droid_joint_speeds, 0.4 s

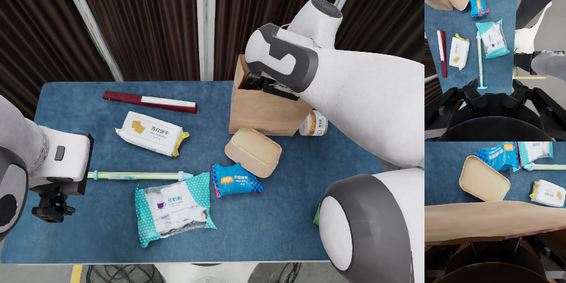R joints 5 29 -1 -103 21 127 133, 629 -155 135, -8 27 -96, 13 96 26, 70. L joints 0 -41 0 -154 1 112 45, 328 252 316, 0 2 -100, -100 1 0, 85. Camera 190 -12 869, 39 -1 -92, 0 -100 1

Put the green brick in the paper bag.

[0.03, 0.00, -0.04, 0.00, 0.02, -0.01, -0.01, 0.17, 0.00, 0.00, 0.00, 0.00, 0.00, 0.00, 0.00, 0.00]
